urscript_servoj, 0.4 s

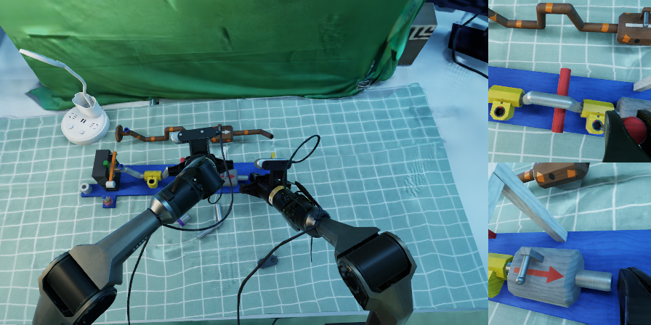R joints 28 110 -51 -12 -18 38, 416 -80 36, 66 39 -63, 17 -91 -39, 0. L joints -46 110 -97 33 62 -61, 407 55 152, 53 11 -84, 12 -99 -5, 18. Camera 48 -27 902, 43 -3 -90, -3 -100 2
servoj([0.4940, 1.9259, -0.8847, -0.2070, -0.3163, 0.6711]) # right
rq_move(255) # right
servoj([-0.8016, 1.9285, -1.6997, 0.5707, 1.0842, -1.0622]) # left
rq_move(210) # left

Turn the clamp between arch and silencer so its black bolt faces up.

servoj([0.4844, 1.9401, -0.8701, -0.1765, -0.3354, 0.6415]) # right
servoj([-0.8135, 1.9475, -1.7180, 0.6007, 1.1085, -1.0842]) # left
rq_move(249) # left
